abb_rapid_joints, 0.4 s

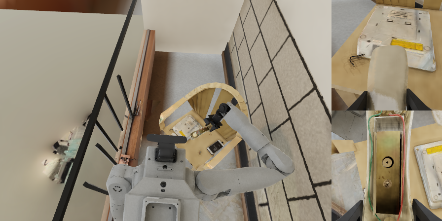R joints -75 -77 79 112 -23 -6 91, 427 -296 370, -31 36 -88, 86 49 -11, 50. L joints -27 6 -19 -118 -8 22 17, 408 -13 130, 75 -54 -38, -57 -82 4, 40. Camera -141 -17 1523, 52 3 -86, 7 -100 0
T_ROB_R: MoveAbsJ [-74.5,-76.8,79.1,111.8,-22.9,-5.7,90.6], vmax, fine, tool0;
T_ROB_R: g_MoveTo 50.1;
T_ROB_L: MoveAbsJ [-27.0,6.0,-18.9,-117.5,-7.9,22.3,16.8], vmax, fine, tool0;
T_ROB_L: g_MoveTo 39.9;

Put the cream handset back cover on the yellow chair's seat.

T_ROB_R: g_MoveTo 37.6;
T_ROB_L: MoveAbsJ [-17.6,7.4,-23.2,-111.5,-12.5,16.4,33.0], vmax, fine, tool0;
T_ROB_L: g_MoveTo 32.7;
